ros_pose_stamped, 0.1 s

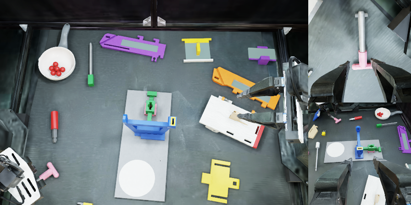R 29 -193 306, 9 87 -49, 100 -9 2, 34. L -101 307 52, 2 0 -100, 77 64 1, 36. Camera -173 -23 868, 35 2 -94, 2 -100 -1
right_pose: {position: {x: 0.0291, y: -0.1933, z: 0.3063}, orientation: {x: -0.634, y: -0.584, z: -0.379, w: 0.337}}
right_gripper: {position: 0.0343}
left_pose: {position: {x: -0.1009, y: 0.3070, z: 0.0517}, orientation: {x: 0.425, y: 0.905, z: 0.005, w: 0.006}}
left_gripper: {position: 0.0356}

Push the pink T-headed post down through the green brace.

right_pose: {position: {x: 0.0292, y: -0.1932, z: 0.3061}, orientation: {x: -0.634, y: -0.584, z: -0.379, w: 0.337}}
right_gripper: {position: 0.0345}
left_pose: {position: {x: -0.1006, y: 0.3074, z: 0.0502}, orientation: {x: 0.425, y: 0.905, z: 0.007, w: 0.006}}
left_gripper: {position: 0.0349}
